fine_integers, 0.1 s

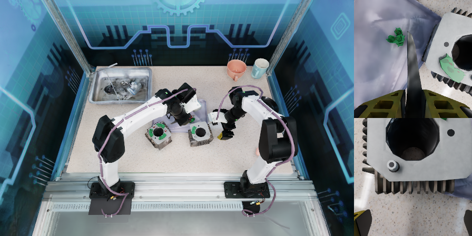R 274 -184 95, -10 49 -86, 98 21 0, 92. L 296 -29 154, 22 -29 -93, -85 -52 -4, 17. Camera -169 2 960, 50 1 -86, 0 -100 -1
27422,-18418,9543,-16953,-20975,-4585,9194,29611,-2855,15388,25674,-14566,5040,1711

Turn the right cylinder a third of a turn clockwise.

27232,-18491,9643,-16949,-20973,-4495,9296,29605,-2856,15373,25675,-14566,5034,0
